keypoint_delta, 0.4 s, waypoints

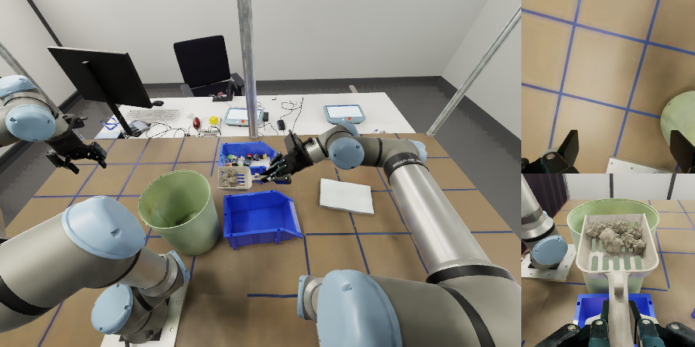R 0 561 465, -84 53 -11, -12 1 99, 21. L -616 538 495, 0 100 0, 97 0 26, 88. Camera 917, -2 76 65, 100 3 0

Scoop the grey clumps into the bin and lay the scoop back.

R448478503526530499529532457 L500500500
